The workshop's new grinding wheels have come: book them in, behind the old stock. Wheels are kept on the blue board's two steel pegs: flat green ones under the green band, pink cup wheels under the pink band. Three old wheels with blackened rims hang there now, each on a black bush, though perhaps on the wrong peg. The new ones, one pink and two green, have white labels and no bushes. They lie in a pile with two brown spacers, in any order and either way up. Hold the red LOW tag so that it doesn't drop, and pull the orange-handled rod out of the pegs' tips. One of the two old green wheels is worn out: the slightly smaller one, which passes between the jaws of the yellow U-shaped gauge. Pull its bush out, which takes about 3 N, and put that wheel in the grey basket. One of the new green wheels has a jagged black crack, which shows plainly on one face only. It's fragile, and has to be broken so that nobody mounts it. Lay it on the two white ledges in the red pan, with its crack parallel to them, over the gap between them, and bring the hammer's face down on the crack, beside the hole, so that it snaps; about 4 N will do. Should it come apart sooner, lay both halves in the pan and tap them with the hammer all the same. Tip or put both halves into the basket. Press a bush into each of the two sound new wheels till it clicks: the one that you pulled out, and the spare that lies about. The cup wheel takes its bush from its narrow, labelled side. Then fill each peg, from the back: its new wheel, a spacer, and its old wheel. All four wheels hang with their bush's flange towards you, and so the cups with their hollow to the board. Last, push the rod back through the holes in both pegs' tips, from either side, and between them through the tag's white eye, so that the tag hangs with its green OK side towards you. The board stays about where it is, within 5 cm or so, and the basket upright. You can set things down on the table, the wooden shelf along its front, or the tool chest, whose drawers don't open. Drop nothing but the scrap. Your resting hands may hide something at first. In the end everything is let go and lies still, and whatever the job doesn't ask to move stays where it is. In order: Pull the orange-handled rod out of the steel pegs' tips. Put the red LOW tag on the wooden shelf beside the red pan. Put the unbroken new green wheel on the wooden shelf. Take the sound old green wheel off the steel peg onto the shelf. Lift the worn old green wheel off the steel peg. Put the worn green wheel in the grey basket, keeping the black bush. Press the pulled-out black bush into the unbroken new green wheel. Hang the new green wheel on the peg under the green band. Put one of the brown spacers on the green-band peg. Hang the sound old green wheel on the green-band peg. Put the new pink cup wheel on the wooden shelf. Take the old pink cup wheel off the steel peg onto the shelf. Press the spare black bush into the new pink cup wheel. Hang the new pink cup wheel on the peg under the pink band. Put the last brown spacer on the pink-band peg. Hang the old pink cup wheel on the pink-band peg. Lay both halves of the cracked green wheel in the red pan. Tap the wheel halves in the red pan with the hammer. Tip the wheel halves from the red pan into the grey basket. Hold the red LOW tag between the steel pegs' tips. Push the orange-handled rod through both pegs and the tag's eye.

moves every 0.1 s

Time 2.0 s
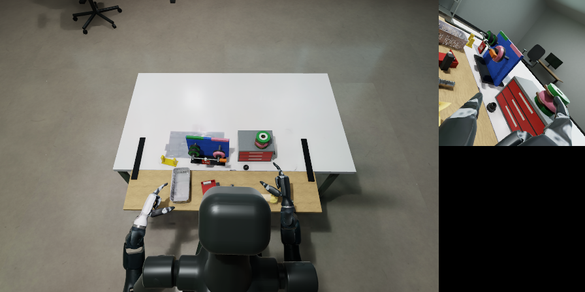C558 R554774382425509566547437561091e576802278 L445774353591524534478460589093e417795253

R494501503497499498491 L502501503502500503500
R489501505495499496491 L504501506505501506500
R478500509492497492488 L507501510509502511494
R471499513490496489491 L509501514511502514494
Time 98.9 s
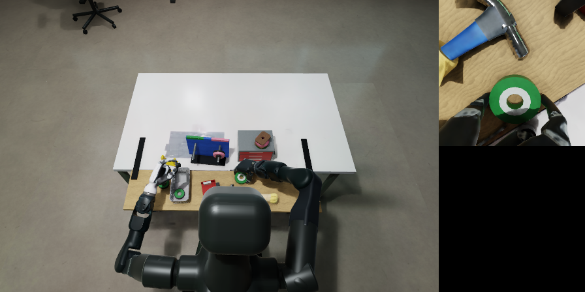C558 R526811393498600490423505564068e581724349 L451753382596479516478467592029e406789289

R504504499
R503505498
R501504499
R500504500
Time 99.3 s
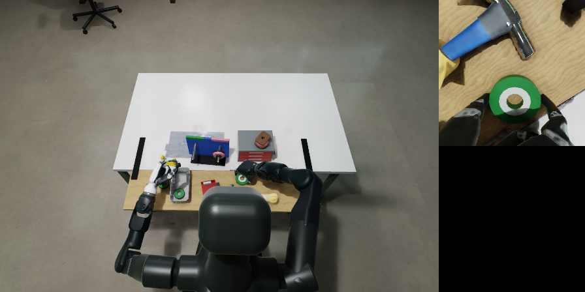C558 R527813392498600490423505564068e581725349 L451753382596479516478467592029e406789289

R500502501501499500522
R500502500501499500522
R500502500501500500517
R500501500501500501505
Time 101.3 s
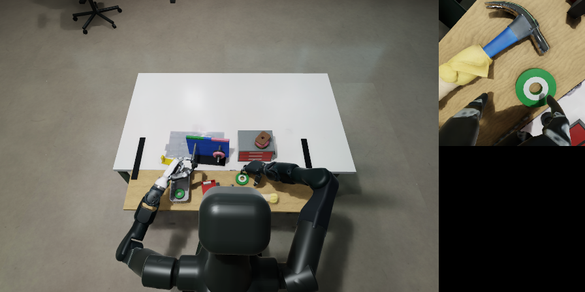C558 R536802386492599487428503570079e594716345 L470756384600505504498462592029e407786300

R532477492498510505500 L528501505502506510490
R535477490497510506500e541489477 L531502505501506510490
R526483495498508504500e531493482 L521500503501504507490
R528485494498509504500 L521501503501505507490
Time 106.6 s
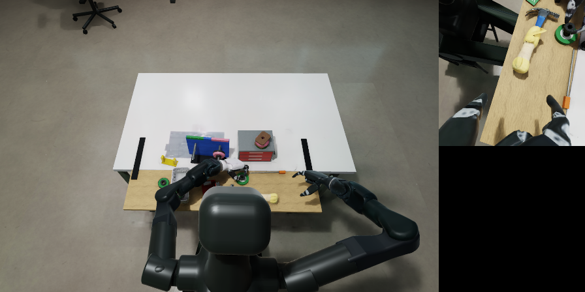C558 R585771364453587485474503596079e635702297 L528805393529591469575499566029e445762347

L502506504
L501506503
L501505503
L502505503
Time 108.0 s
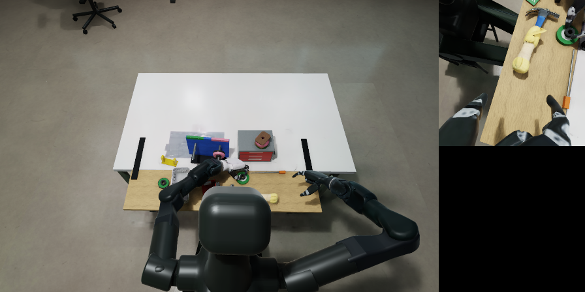C558 R585771364453587485474503596079e635702297 L529809395529591470575498566029e449762347

L499508498
L499507498
L498506498
L498505498
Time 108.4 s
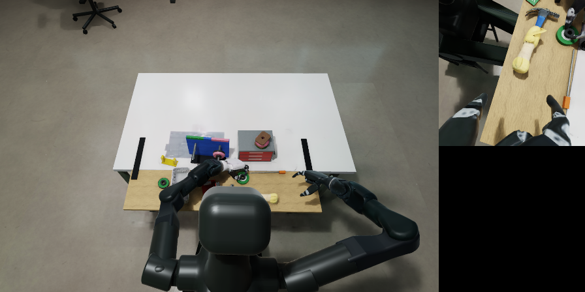C558 R585771364453587485474503596079e635702297 L529809395529591470575498566030e449763347

L499505498
L499503498
L500502499
L500502499
L500502499
L500502499
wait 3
L500501499499500500517
L500501499499500500517
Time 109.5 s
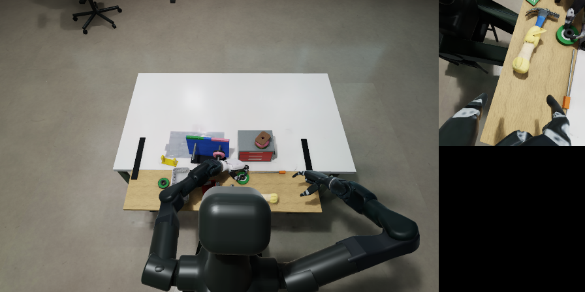C558 R585771364453587485474503596079e635702297 L529810395529591469575498566031e449763347

L500501499499500500512
hold
hold
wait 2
L500497501
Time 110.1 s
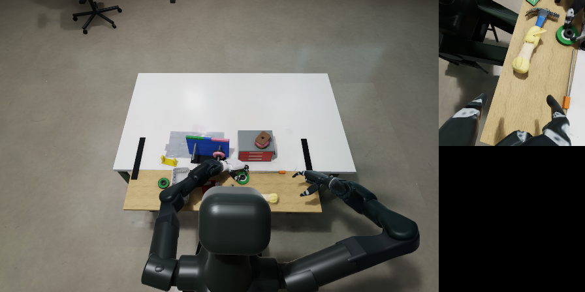C558 R585771364453587485474503596079e635702297 L529810395529591469575498566034e449763347

L501494502
L502490504
L503488506
L503488506501499499471
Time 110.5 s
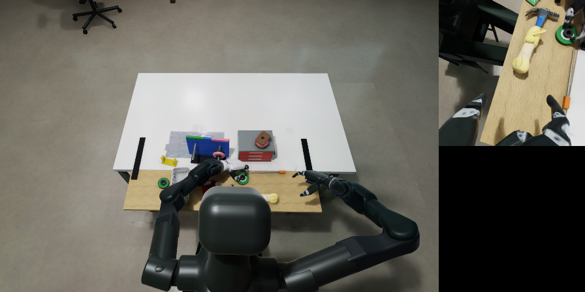C558 R585771364453587485474503596079e635702297 L529810394527590467575501566032e450762347

L503490505502499499471
L503490505502499498485
L502490505502500498486
L502491506502500498486
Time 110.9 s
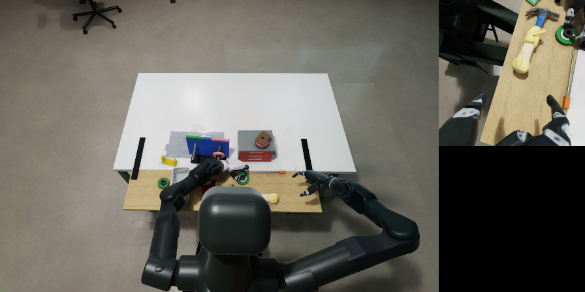C558 R585771364453587485474503596079e635702297 L529810394527590467575501566030e450762347

L502492506
L502495504
L501499503
L501501502
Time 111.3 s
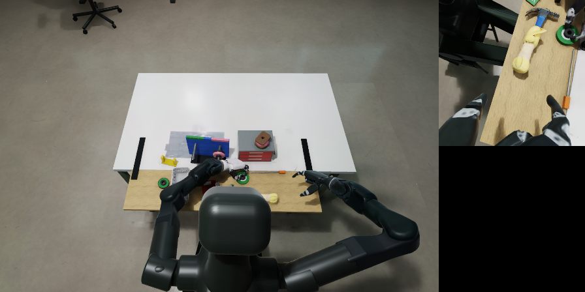C558 R585771364453587485474503596079e635702297 L529810395528590468575500566030e450762347

L502502501
L502501500
L501497501
L501494502
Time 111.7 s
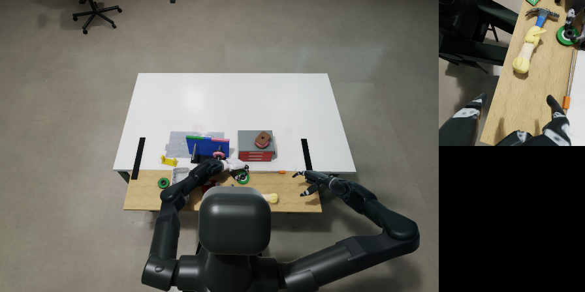C558 R585771364453587485474503596079e635702297 L529810395529590468575500566030e450762347

L500492503
L500490503
L500492502501500500520
L501493503501500499520
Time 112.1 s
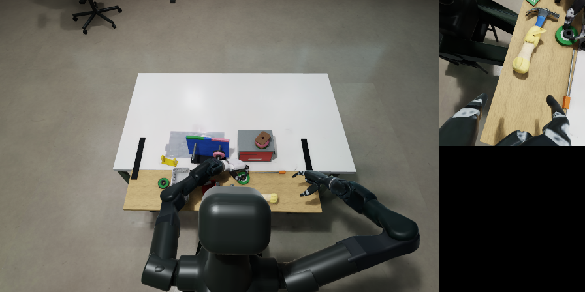C558 R585771364453587485474503596079e635702297 L530809394528590467576501565030e450762347

L501495503501500499509
L500496503
L501495503
L501495503
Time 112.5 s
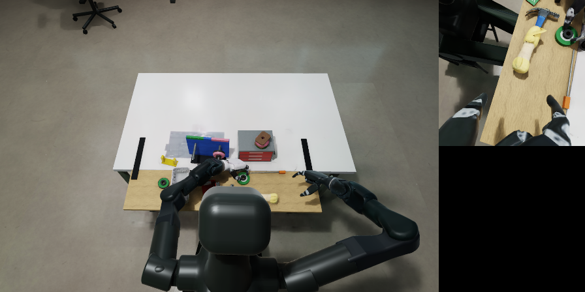C558 R585771364453587485474503596079e635702297 L530809395528591468576500565038e450762347

L501496502
L500501500
L499505499
L499507499
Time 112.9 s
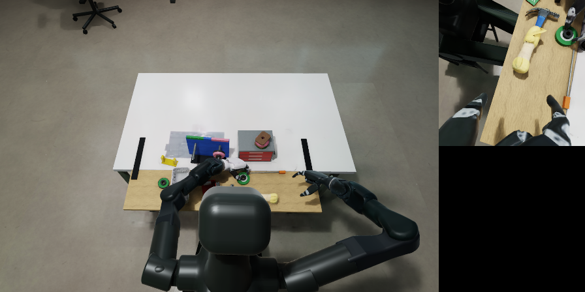C558 R585771364453587485474503596079e635702297 L531808395529590468576499565038e450762347

L499508499
L498510498
L498509498
L499507498500500501460
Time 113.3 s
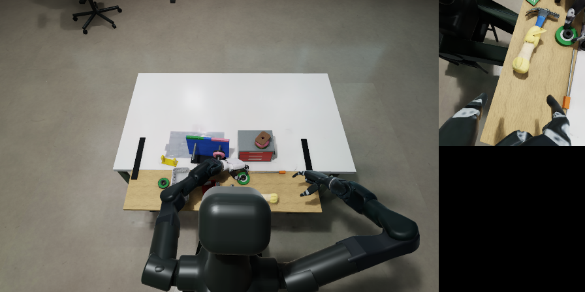C558 R585771364453587485474503596079e635702297 L530810395529590469575499566033e450763347

L499505498500500501460
L499504499500500500477
L499504499500500500477
L499504498500500501477
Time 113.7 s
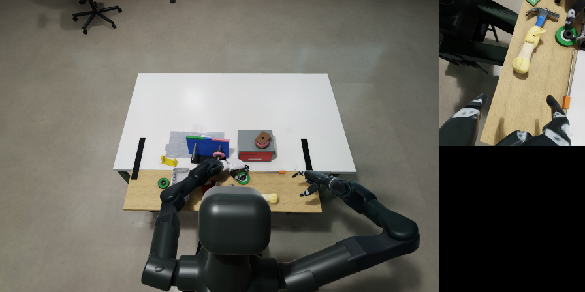C558 R585771364453587485474503596079e635702297 L530810395529590469575498566029e450763347

L499504498
L499503499
L499503499
L500503499
L500502499
L499502499
L498502500
L499502499
L499502499
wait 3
L500495500
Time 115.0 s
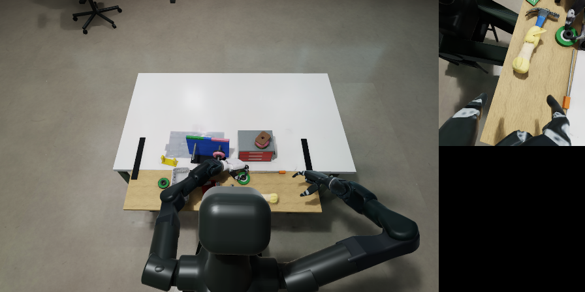C558 R585771364453587485474503596079e635702297 L530810395529591469575498566029e450763347

L500489499
L501483499
L501479501
L502481504
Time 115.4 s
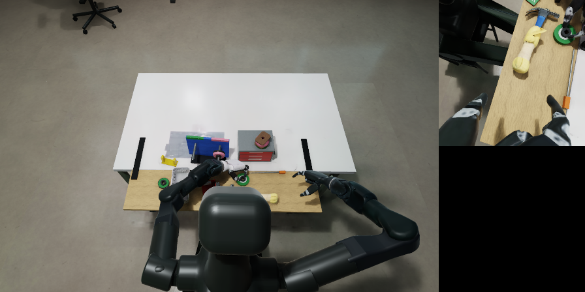C558 R585771364453587485474503596079e635702297 L529809393526591467576502565029e449762347

L504484505501500497490
L505486504501500497490
L505486505502500497490
L505486505502500497490
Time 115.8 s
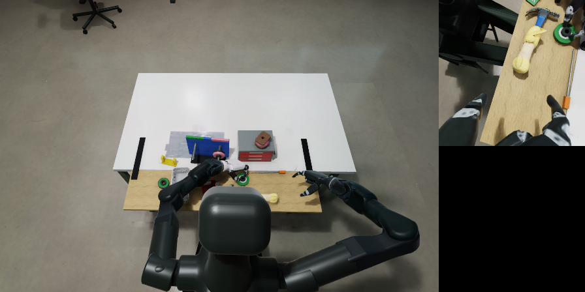C558 R585771364453587485474503596079e635702297 L528809393526591467576502565029e448762347

L505487505501500497490
L504489504
L502494502
L501497500
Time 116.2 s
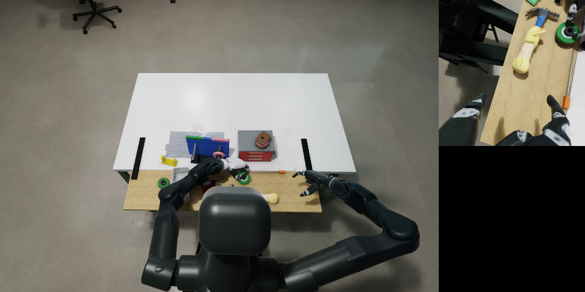C558 R585771364453587485474503596079e635702297 L530806394528591468576500565029e449761348

hold
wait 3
L499495500503501500490
L497491500506502501490
L493482500511503503490
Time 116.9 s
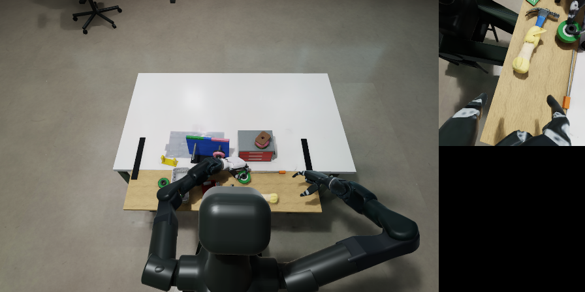C558 R585771364453587485474503596080e635702297 L530803394528591470577497564029e447761348

L490476501515504504490
L490468500518505504490
L489466500519505504490
L488466499519506504490
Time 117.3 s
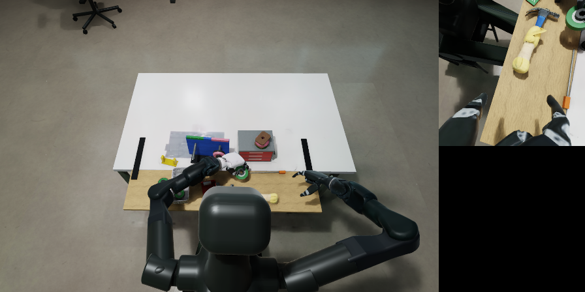C558 R585771364453587485474503596080e635702297 L525791394523597493581485556029e437756348

L487468500519506504490
L481474500519505504490
L476479500519505504490
L469488499519505505490
